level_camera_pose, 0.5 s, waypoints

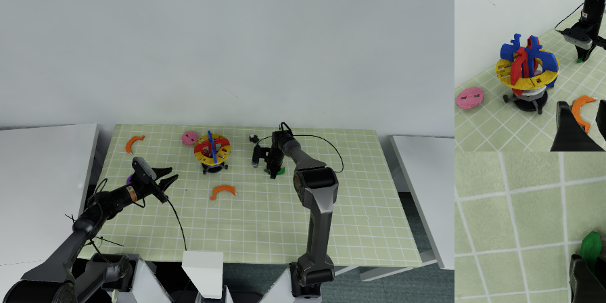R 203 928 525, 0 100 -1, 19 1 98, 11. L -164 730 395, 70 34 63, 65 6 -75, 26. Camera 944, 2 83 55, 100 -2 0
R551732381500600499519501598011 L459683349570534563565506425026

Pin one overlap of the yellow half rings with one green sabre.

R536712374479597509546502589000 L463681344563532570540564435025
